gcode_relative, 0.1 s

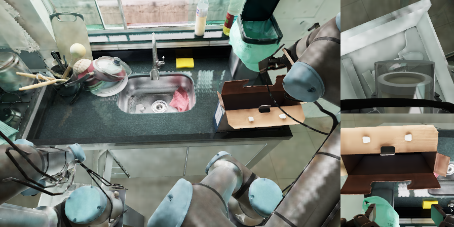R 369 -351 419, 48 1 -88, 0 100 1, 88. L 173 546 -34, -1 0 -100, 37 93 0, 80. Camera -101 5 917, 53 0 -85, -3 -100 -2

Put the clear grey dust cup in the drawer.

T1 G91 G1 X0.0 Y0.0 Z0.0 A0.0 B0.0 C0.0 S87.6
T2 G91 G1 X-0.3 Y-2.4 Z-11.2 A0.0 B0.0 C3.3 S39.5
